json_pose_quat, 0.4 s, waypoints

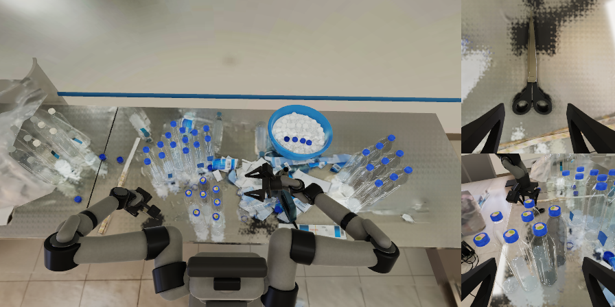R 348 -77 255, 3 97 -25, 99 -7 -13, 81. L 314 382 79, 4 9 -100, -86 51 1, 59. Camera -90 3 1229, 51 -1 -86, 1 -100 2
{"right": {"position": [0.348, -0.077, 0.255], "rotation": [0.456, -0.604, -0.508, -0.411], "gripper": 0.081}, "left": {"position": [0.314, 0.382, 0.079], "rotation": [0.039, -0.493, 0.869, 0.030], "gripper": 0.059}}

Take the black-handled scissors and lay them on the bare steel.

{"right": {"position": [0.350, -0.077, 0.257], "rotation": [0.451, -0.604, -0.512, -0.412], "gripper": 0.082}, "left": {"position": [0.315, 0.379, 0.090], "rotation": [0.039, -0.492, 0.869, 0.025], "gripper": 0.060}}
